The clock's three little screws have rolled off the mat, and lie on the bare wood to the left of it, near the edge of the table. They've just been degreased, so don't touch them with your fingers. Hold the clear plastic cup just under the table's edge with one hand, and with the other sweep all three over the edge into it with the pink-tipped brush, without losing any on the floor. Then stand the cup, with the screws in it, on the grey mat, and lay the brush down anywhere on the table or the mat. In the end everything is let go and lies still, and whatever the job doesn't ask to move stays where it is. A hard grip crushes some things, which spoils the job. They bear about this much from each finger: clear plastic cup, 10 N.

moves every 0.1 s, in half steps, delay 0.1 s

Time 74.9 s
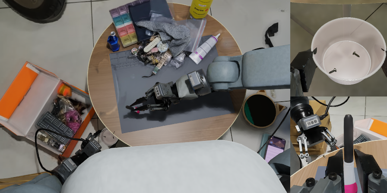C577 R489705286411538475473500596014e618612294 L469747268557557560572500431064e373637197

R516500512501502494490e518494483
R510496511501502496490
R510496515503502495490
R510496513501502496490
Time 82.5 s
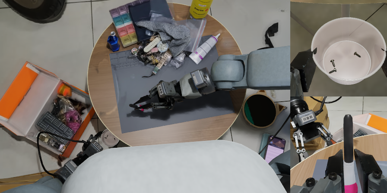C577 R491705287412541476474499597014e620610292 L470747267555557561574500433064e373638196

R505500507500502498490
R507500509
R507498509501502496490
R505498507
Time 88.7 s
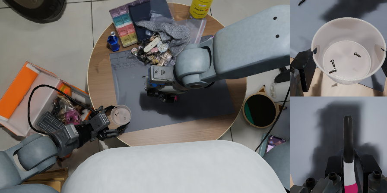C577 R512719299479598499502501600014e586575302 L484719284571556542551500414064e369629205

R511506509502502488490 L512506529502506502500
R509506505503502490490 L514502526502506500500
R505506505501502492490e458484502 L509506523500506502500
R505506503499500492490e456484502 L507504523500504502500
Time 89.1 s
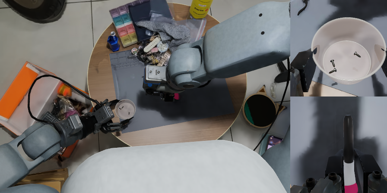C577 R514721300486599500503500600014e579572304 L487719289573556539547500412064e372639202

R507504507501500492490 L506504515498504502500
R509506505501502492490 L504508512
R507508505501502492490 L504512512500504500500
R505508503501502492490 L504514512
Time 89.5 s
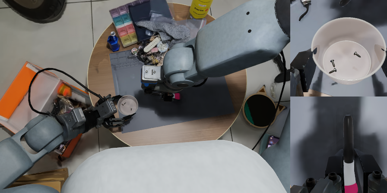C577 R515722300492600500504500600014e572571304 L489719291574556536544500410064e374645203

R505508503501502492490 L502512512
R504508501501500494490 L503510510500502502500
R502508502501500494490 L503512508
R504506501499502494490 L501510508498502502500
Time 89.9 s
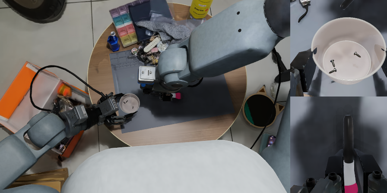C577 R516723301497600501505499600014e569572305 L490721293575556536543501409064e376649204

R502506502499502496490 L501510506
R502504502 L501508506
R502506500e484500502 L498510502
R502508500e484502502 L496514499498502500500
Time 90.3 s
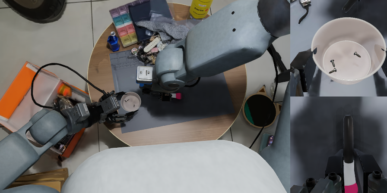C577 R516724301499600501505499600014e566572306 L491722295575556535542501409064e377652204

R504508501499500496490 L496514499
R504508501 L498512502e507512493
R502510500 L500512502e509512493
R504510499 L496512501
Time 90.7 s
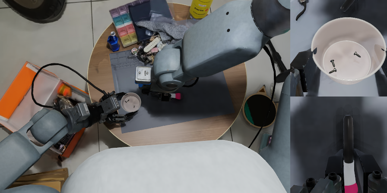C577 R516726301500600500505500600014e564573306 L491724295575556534541500409064e377653204

R504510501 L496514499
R504508501 L498512498
R504506501 L500508498
R504504501 L498504498
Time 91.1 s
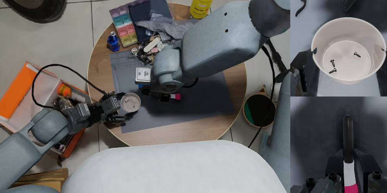C577 R516727301500600500505500600014e564574307 L491726295575557534541500409064e378654204

R504504501 L500504498
R504502501 L498504500
R504502501
hold
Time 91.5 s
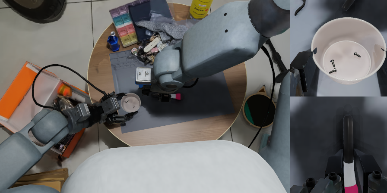C577 R516728301500600500505500600014e564574307 L491726295575557534541500409064e378654204

hold
hold
R500500500502500500532 L500502500500500500531
R500500500500500500532 L500502500500500500531
R499500494498500500526 L500498500502500500522
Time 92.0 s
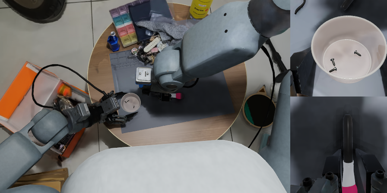C577 R516728302500600501505499600027e563574307 L491726295575557534541500409080e378654204

R500500500500500500509 L500498500502500500506
hold
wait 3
R500488500 L494490497
R500478500 L485482494
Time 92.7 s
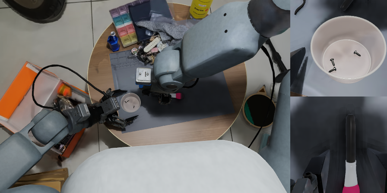C577 R517727301500600501505499600045e564574307 L491726294575556534541500409094e378653204

R498472500 L481478491
R498472500 L481478491
R498476500 L487484492
R504480501501502506500 L489482493
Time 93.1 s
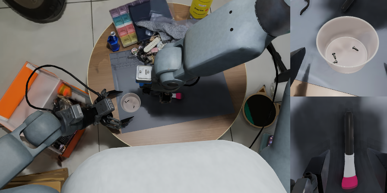C577 R517723301501600501505499600045e566570305 L487722293575556534541501409094e374646203

R508480503501502508500 L487478494
R514482502501504508500 L487474494
R512482502501502508500 L487476492
R514482502501502508500 L487476492
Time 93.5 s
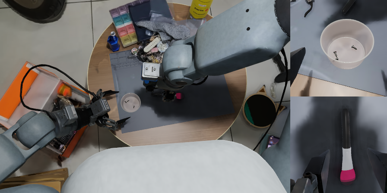C577 R518719302495600501507499600045e572567302 L484718292575556534541501409094e371639204

R514482502501504508500 L485476492
R512486500e512480482 L489482493
R510488501501502506500e510480483 L491482493e491458511
R513486504501502508500 L491478493e489442524
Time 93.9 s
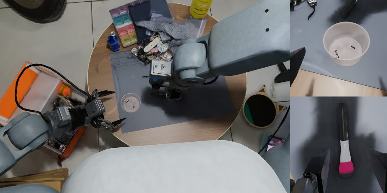C577 R520716302490599502509499600045e578564299 L481713291575556534541501409094e368627208

R517486504501502508500 L489474493
R514488502501502506500 L489478491
R512490500501502506500 L490482489
R510490503501502506500 L490484489
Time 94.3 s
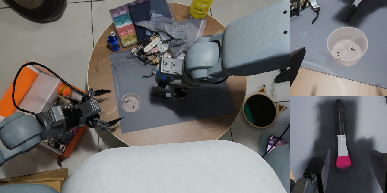C577 R523714303485599503511498599045e583562296 L479708290575556535542501409094e367611217

R510490503499502506500 L490488487e509428549
R510490503501502506500e510486484 L491488493
R510492503e506486487 L493488493
R508496499 L495490497
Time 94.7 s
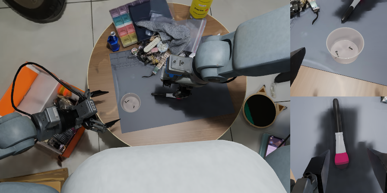C577 R525712304481598504512499599045e587561293 L477705289575556534541501409094e368598227

R506494501501502504500 L498496498
R508492501501502506500
R510492501499502506500
R508492501
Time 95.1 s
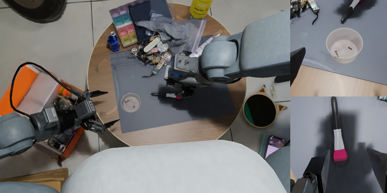C577 R526711304478597504513499599045e590560291 L477704288575556534541501409094e369595228

R508492503501502504500
R507492505
R506492501501502504500
R506492501501502506500
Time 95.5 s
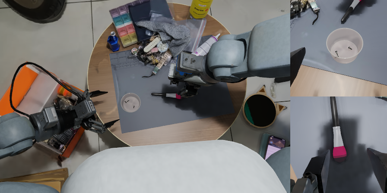C577 R528710305476597504514499599045e594560289 L477704288575556534541501409094e369595228

R508492501
R508492501501500504500
R504492501501500506500
R506494501
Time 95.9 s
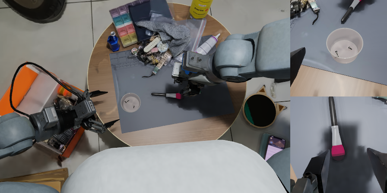C577 R529708305472596505515499599045e597560286 L477704288575556534541501409094e369595228

R508494501501502504500
R504494501
R502496500
hold
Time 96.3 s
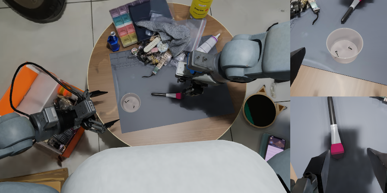C577 R530708305470595506516499599045e600560284 L477704288575556534541501409094e369595228

hold
hold
hold
hold
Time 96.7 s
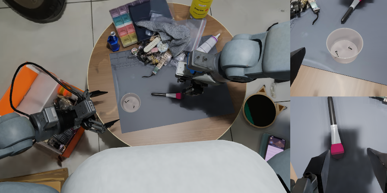C577 R530707305470595506516499599045e600559284 L477704288575556534541501409094e369595228

hold
hold
hold
hold
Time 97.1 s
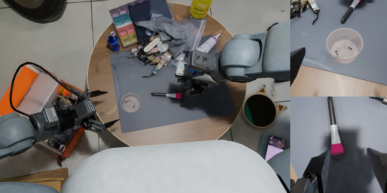C577 R530707305470595506516499599045e600559284 L477704288575556534541501409094e369595228

hold
hold
hold
hold
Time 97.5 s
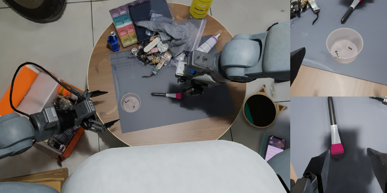C577 R530707305470595506516499599045e600559284 L477704288575556534541501409094e369595228

done
